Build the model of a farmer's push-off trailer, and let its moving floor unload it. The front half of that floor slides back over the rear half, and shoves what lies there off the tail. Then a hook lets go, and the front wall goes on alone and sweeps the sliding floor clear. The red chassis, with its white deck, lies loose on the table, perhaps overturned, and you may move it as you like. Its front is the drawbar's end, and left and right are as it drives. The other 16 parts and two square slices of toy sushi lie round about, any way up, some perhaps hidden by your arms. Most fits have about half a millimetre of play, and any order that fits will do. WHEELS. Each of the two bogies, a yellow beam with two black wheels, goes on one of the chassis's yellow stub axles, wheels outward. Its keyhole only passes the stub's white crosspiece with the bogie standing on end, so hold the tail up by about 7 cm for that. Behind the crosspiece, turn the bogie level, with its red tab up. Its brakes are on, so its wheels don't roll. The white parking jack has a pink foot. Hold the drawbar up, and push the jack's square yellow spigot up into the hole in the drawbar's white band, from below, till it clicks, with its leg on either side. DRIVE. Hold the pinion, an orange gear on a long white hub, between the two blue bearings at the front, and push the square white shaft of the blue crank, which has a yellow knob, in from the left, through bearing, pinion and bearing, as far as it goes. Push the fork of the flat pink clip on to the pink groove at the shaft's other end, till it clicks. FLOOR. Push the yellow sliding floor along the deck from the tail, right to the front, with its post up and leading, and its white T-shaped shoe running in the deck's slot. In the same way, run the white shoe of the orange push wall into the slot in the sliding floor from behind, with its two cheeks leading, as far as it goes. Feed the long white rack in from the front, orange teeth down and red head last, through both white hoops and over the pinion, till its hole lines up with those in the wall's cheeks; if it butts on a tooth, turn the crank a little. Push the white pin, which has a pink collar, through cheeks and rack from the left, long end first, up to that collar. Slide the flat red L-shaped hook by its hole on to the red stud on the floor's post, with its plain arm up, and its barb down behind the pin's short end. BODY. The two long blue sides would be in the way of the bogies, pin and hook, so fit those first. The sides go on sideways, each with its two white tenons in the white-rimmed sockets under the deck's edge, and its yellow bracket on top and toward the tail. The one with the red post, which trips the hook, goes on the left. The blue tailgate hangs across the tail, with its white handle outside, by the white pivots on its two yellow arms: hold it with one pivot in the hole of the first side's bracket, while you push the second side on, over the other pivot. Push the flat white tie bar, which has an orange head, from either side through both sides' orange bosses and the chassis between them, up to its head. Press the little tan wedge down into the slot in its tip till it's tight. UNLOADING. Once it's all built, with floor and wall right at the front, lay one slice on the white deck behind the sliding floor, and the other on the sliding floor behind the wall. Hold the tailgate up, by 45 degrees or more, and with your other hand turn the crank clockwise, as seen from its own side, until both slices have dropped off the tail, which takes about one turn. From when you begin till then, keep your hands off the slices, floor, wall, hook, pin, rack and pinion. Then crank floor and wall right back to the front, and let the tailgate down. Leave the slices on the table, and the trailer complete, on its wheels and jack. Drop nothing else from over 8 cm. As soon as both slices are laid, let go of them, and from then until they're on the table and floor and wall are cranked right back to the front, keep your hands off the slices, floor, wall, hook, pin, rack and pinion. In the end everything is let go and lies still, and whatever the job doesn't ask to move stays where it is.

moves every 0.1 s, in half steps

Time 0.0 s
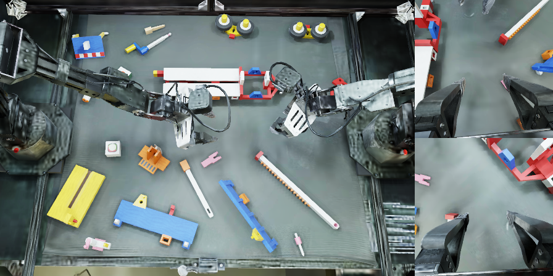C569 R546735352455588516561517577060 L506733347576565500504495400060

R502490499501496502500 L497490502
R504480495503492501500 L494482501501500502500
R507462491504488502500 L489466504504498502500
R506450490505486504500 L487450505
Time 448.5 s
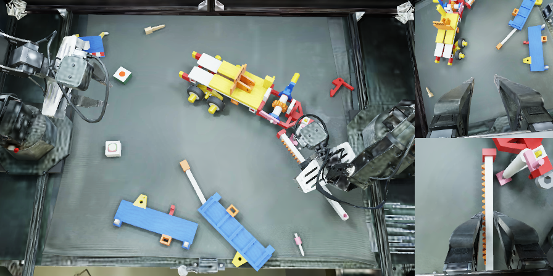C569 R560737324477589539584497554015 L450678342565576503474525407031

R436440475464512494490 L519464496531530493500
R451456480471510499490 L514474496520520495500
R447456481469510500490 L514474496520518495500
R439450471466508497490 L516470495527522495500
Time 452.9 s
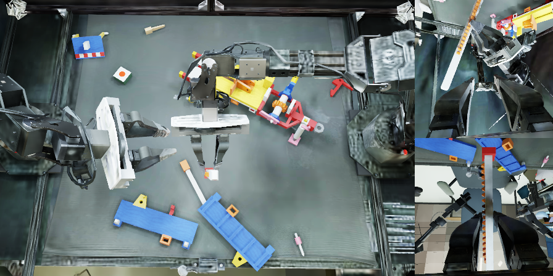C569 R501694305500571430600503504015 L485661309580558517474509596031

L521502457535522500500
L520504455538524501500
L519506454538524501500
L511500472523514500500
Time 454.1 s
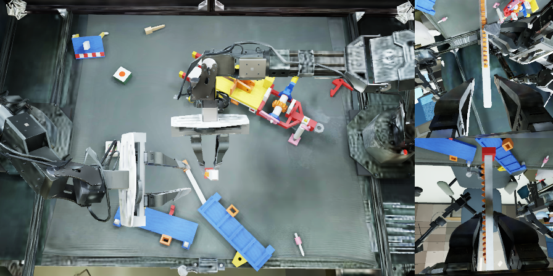C569 R501694305500571430600503504015 L492669296581556517498473596031

L516492511
L516492511
L510490508
L505486509
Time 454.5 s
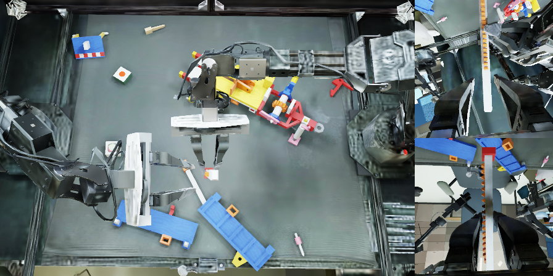C569 R501694305500571430600503504015 L494670296581556517498473596031

L502486508
L503486510
L503486510
L504484507
L502486508
L500490504
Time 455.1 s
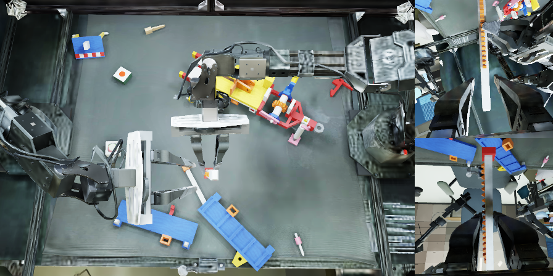C569 R501694305500571430600503504015 L495669297582555518497473596031

L499494505
L498494504
L499496503
L498496501
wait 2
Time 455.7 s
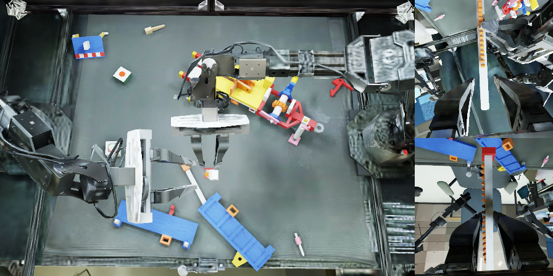C569 R501694305500571430600503504015 L495668297582555518497473596031

hold
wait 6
L504504500501500497500
L509508499501500495500
L509508499
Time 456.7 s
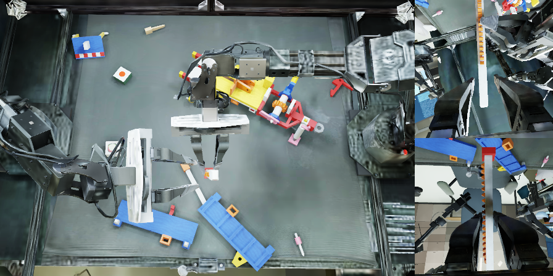C569 R501694305500571430600503504015 L496667297584552518496474596031

L511518503502502496500
L514526503502502496500
L511526503
L510524506
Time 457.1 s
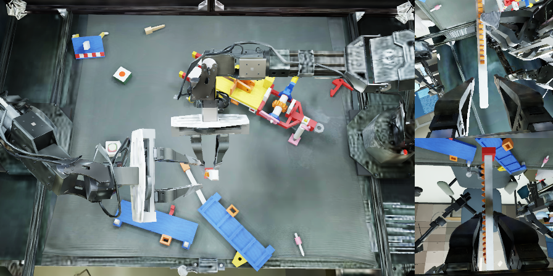C569 R501694305500571430600503504015 L497667297586549517496474596031

L514528503503500501500
L512528504
L514532503
L515532505
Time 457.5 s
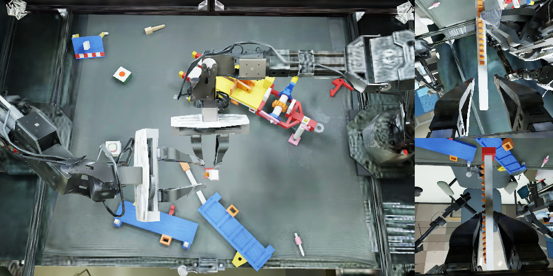C569 R501694305500571430600503504015 L499668298586548516496474597031

L512530504
L515530505
L515532502
L514528503
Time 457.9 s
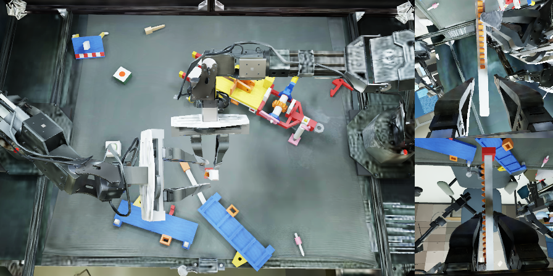C569 R501694305500571430600503504015 L501669298586548517496474596031

L514526503
L515528505
L514526503
L511520503
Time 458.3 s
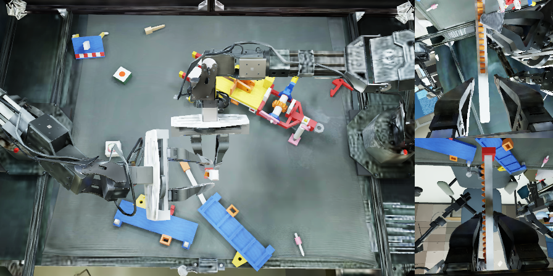C569 R501694305500571430600503504015 L503671299586548517496473596031

L507516503
L503516501
L504514502
L503516501
L503514501
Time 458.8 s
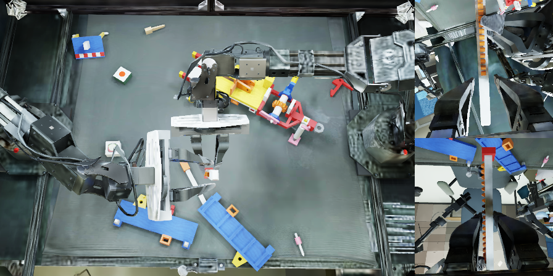C569 R501694305500571430600503504015 L503672299586549517496473596031

L501510502
L500508500
L500506500
L500506500
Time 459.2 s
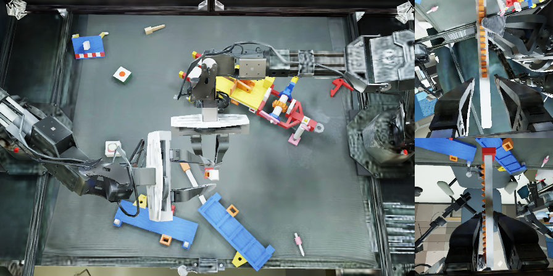C569 R501694305500571430600503504015 L503673299585549517496473596031

L500506500
hold
hold
hold
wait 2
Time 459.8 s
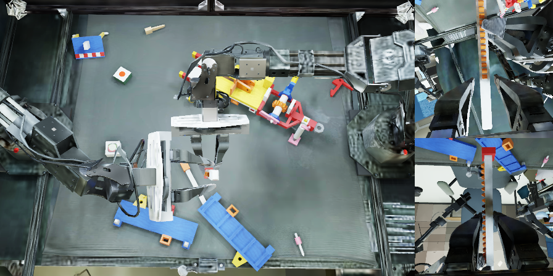C569 R501694305500571430600503504015 L503673299585549517496473596031

L500498500500500500468
L498498501500500500468
L500498500500500500482
L499500498500500500484
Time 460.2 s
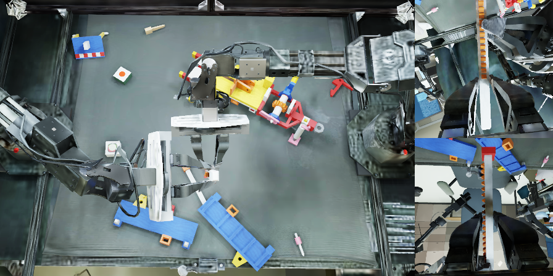C569 R501694305500571430600503504015 L503673299585549517496473596016

L500498500500500500484
L500498500500500500484
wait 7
R500500500501500502514
R500500500500500500512
R502500499500498500510
hold
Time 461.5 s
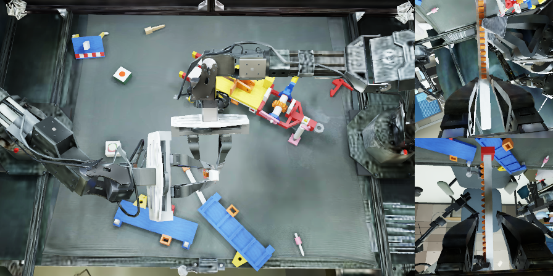C569 R501694305500571430600503504026 L503673299585549518496473596016

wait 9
R500494507
R500486512
R498478524
R499470533
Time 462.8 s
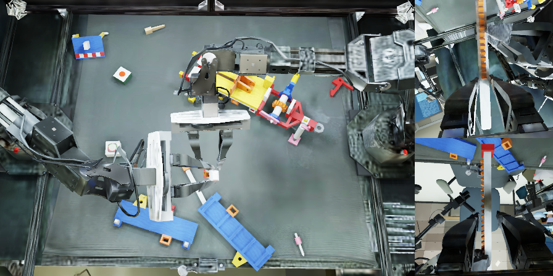C569 R501690307501571430600504506026 L503673299585549518496473596016

R506474545501506497500
R514478550501508497500
R534492557503512498500
R552502560505516497500
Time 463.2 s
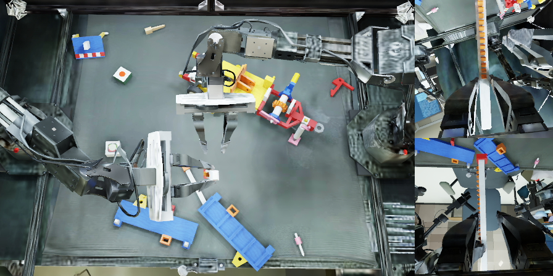C569 R504688315499572431600503502026 L503673299585549518496473596016

R543508542505514497500
R545516541505514497500
R554522544507514496500
R555524549506516494500
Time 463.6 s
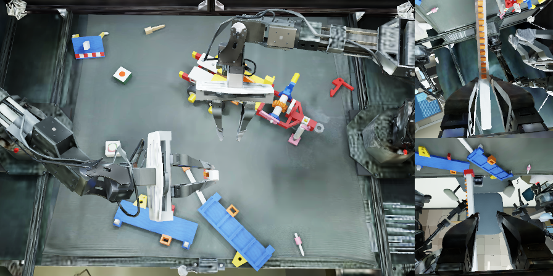C569 R512690323494575434600502494026 L503673299585549518496473596016

R557526552506518494500
R561530552506518494500
R565530554507520496500
R545522536504514495500
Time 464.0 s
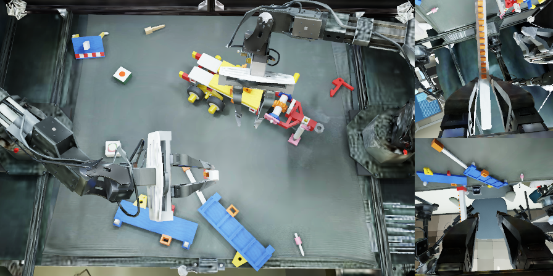C569 R522693331489577437599501484026 L503673299585549518496473596016

R545524536504512495500
R553530543506514494500
R562532554506518494500
R545526541504514495500
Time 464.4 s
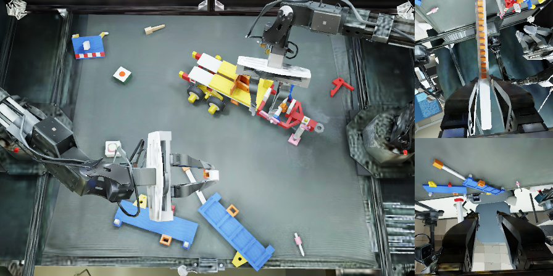C569 R530696339485579441597501476026 L503673299585549518496473596016

R547528535503514493500
R554532540503516493500
R564536553505518492500
R546528538503514493500
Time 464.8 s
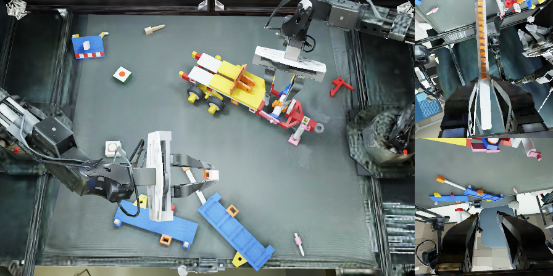C569 R538699346481581445595500468026 L503673299585549518496473596016

R548528537503514493500
R554534540505514492500
R563538551505518492500
R567538553505520492500
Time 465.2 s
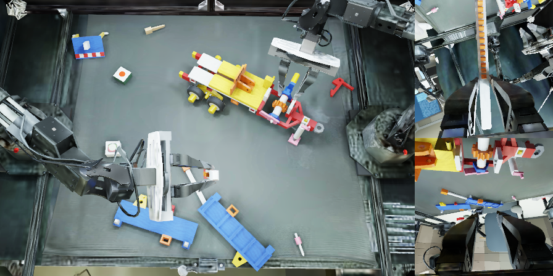C569 R547703353478584450592500460026 L503673299585549518496473596016

R564538548505518492500
R555536542502516492500
R537528522500510493500
R527532514499508494500
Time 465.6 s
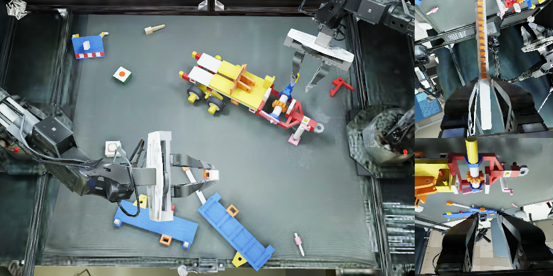C569 R554706360475586454588500453026 L503673299585549518496473596016

R524536509499506494500
R524538509499506494500
R521534508499506494500
R515532502497504495500
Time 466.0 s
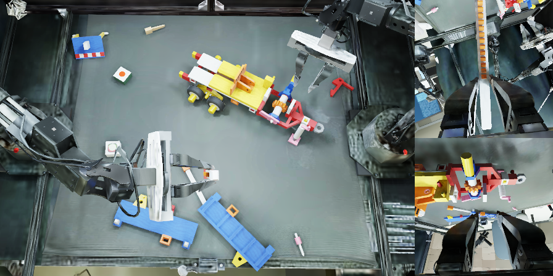C569 R556709362475586456587500451026 L503673299585549518496473596016

R510530497497504495500
R506528494
R505530492
R504530491495500496500
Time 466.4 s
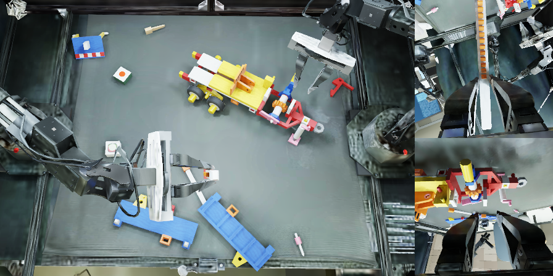C569 R557712362474587457586501450026 L503673299585549518496473596016

R506532490495500496500
R506526490494500494500
R506522490494500494500
R504518491494500494500
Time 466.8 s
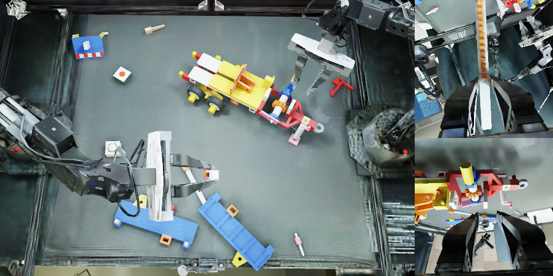C569 R557713362474587458586502450026 L503673299585549518496473596016

R506520490494500494500
R507518489494500494500
R506518490494498494500
R505512492495498496500
R502508496
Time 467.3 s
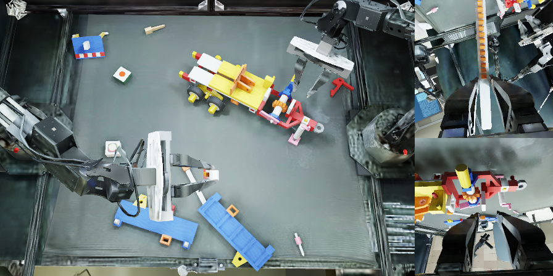C569 R557715361475586456586499450026 L503673299585549518496473596016

R502506496
hold
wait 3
R497504499
R493508497
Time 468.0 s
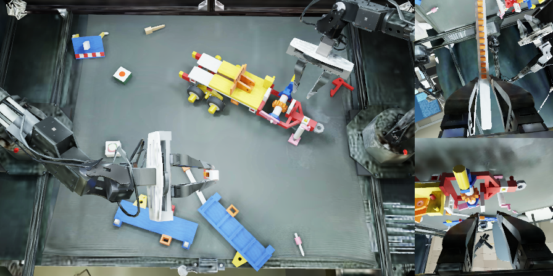C569 R557716361476586455587498450026 L503673299585549518496473596016

R493508497
R492510495498500501500
R491510496
R492510495
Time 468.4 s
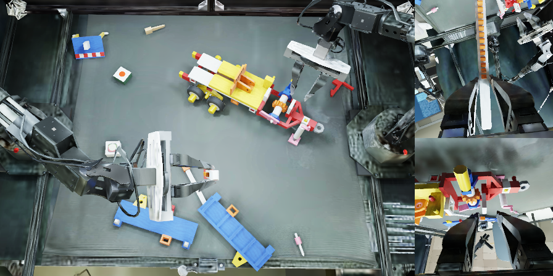C569 R556718360476586454587498450026 L503673299585549518496473596016

R491508496499498503500
R491510496
R492510495
R493510497
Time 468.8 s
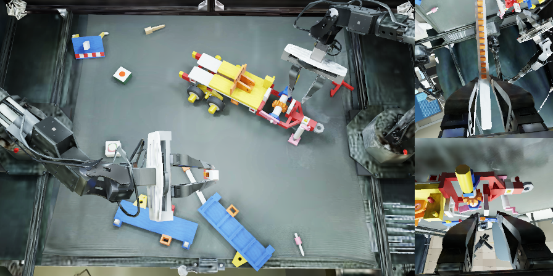C569 R555719359475585454587499451026 L503673299585549518496473596016

R494510494
R495510496
R496512493
R496512493
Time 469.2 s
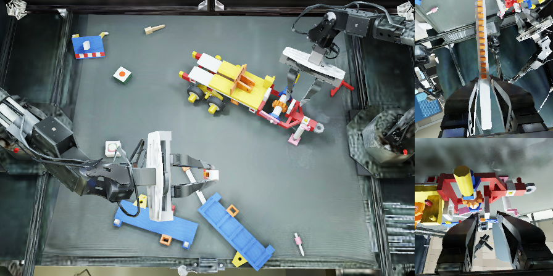C569 R554721358475585454587499451026 L503673299585549518496473596016

R497510495
R497512495
R497514495
R497512495
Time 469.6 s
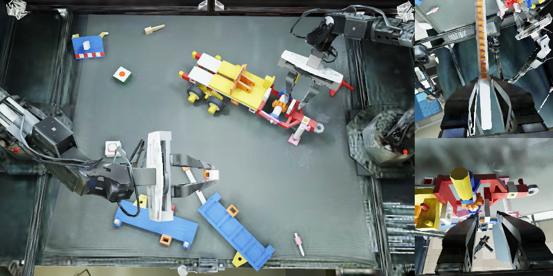C569 R553723357475585454587499451026 L503673299585549518496473596016

R498506497
hold
hold
hold
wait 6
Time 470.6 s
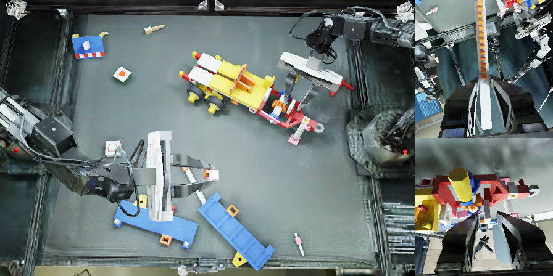C569 R553724357475585454587499451026 L503673299585549518496473596016

R500500500500500500474
R500500500500500500474
R500500500500500500486
R500500500500500500494
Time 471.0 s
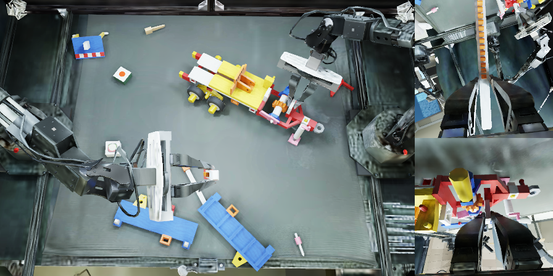C569 R553724357475585454587499451006 L503673299585549518496473596016

R500500500500500500494
R500502500500500500494
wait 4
R493496492498504497494
R487490487497510495494
R482490478497514495494
R478490476499516498494
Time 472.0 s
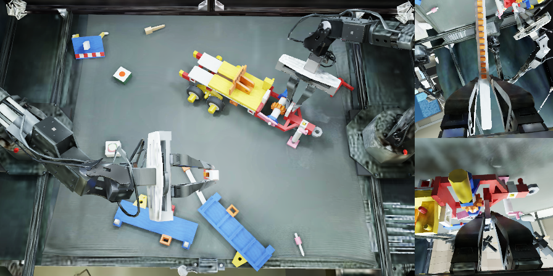C569 R551724354476585454584495446006 L503673299585549518496473596016

R476490475501518502494
R477490477501518502494
R478492476499518503494
R477492477499518503494
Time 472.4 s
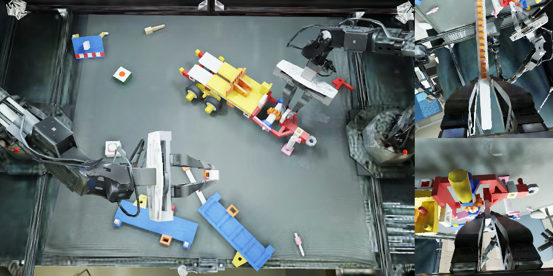C569 R548724350472585457579495438006 L503673299585549518496473596016

R476492475499520503494
R475492478501520502494
R483492487501514502494
R484492489502512503494
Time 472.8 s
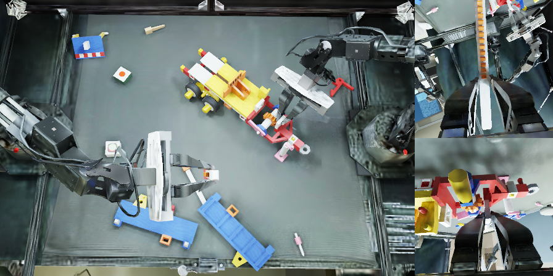C569 R545724346468586460573495432006 L503673299585549518496473596016

R483492491500512504494
R480492491500512504494
R487492494501510502494
R489494493502508503494
